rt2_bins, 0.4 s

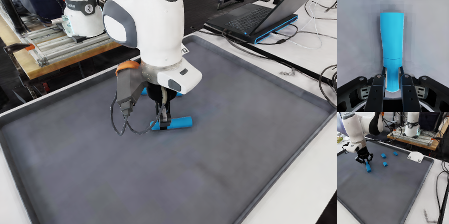R 613 -92 18, 0 0 -100, 84 -55 0, 19. Camera 926 -347 478, -53 46 -71, 65 76 1

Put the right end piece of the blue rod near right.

0 127 128 134 95 112 132 254
